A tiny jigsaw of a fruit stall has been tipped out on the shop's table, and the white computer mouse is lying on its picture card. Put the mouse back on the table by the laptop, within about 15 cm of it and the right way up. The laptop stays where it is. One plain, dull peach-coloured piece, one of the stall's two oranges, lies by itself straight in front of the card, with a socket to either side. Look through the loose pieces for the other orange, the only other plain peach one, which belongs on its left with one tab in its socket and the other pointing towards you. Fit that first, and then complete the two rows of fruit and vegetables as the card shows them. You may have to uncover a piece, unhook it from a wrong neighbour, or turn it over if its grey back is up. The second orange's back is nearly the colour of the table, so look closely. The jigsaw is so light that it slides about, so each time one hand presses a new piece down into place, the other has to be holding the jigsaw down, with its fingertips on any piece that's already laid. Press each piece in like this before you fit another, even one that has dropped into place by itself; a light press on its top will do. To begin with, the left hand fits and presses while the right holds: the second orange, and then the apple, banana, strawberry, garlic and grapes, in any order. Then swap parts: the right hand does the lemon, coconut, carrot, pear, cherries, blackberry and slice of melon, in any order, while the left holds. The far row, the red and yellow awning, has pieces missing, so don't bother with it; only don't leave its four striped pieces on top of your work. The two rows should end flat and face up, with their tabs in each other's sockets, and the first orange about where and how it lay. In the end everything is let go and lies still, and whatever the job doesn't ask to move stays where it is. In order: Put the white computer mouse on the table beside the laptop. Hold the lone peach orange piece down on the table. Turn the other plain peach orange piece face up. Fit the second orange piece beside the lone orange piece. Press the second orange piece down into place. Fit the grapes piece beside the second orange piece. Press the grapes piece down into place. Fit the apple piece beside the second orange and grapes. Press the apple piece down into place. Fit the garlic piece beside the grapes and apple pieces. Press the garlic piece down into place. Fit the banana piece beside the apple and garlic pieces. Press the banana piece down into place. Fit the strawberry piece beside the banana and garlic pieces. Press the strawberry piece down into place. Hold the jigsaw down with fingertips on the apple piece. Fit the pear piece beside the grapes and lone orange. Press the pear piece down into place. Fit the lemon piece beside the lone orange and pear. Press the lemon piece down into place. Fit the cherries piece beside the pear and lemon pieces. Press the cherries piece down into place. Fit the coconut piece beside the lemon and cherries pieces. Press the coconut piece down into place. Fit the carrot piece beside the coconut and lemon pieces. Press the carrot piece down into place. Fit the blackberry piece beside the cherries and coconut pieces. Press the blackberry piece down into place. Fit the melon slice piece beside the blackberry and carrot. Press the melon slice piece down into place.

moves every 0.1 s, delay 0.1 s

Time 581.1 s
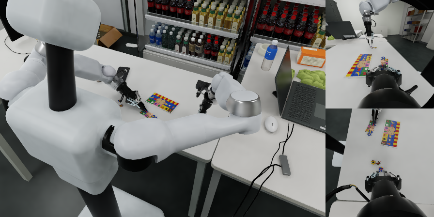C546 R547747466476597510537499593021e566640376 L480747483571550449441501419008e372654481

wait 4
R500500500500500500490
R500500500500500500490
R500500500500500500493
hold
hold
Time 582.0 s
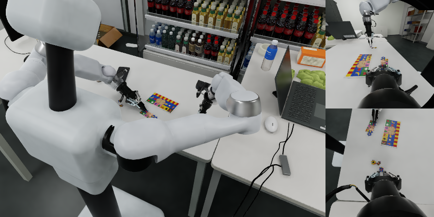C546 R547747466476597510537500593014e566640376 L480747483571550449441501419008e372654481

hold
R500495500
R500491500
R488489500499507496500
R478490500499514493500
R463492500499513494500
R460495499500511495500
R463496499500510496500
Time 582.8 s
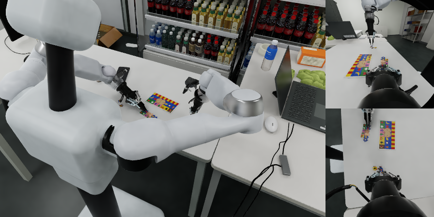C546 R539743467487598512554497584014e566636376 L480747483571550449441501419008e372654481

R476498499497528501500
R496499498495546504500
R515500496492562504500e466423535
R521500494490574504500e467435530
R523500493487584505500e473451523
